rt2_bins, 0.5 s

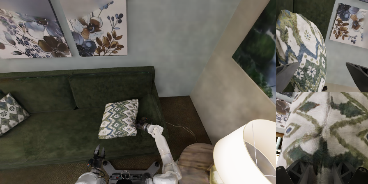R 560 -9 305, 52 78 -34, 5 -43 -90, 26. L 310 235 305, 100 -9 3, -1 22 98, 86. Camera -50 -40 1470, 65 -2 -76, 1 -100 3

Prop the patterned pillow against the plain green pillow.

0 167 91 145 82 139 131 255 117 140 139 128 128 127 0
